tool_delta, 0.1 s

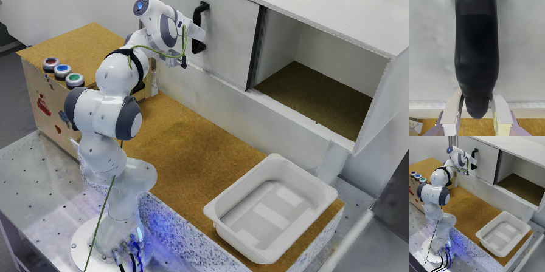R 14 833 1556, 55 58 61, 74 0 -67, 29. Camera 1247, 3 66 75, 100 -5 0

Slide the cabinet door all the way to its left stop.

R501498503499500500517
